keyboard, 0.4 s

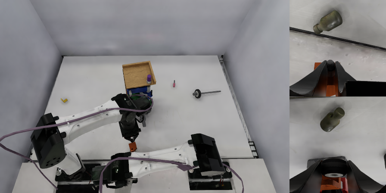R -58 740 151, 0 97 25, -100 -1 5, 28. L -51 736 231, -1 100 0, 95 1 30, 10. Camera 852, 1 85 53, 100 -1 0

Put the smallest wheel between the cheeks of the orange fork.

R> d4 w1 k1 x28 L> x10
